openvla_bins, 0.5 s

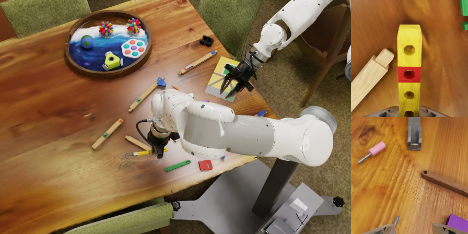R 201 -92 1317, -57 70 42, -64 -70 32, 25. L -86 129 1232, -21 55 81, 15 83 -53, 12. Camera 1204, 0 -51 -86

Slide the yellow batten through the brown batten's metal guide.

121 117 118 132 115 112 77 136 121 130 126 142 145 0
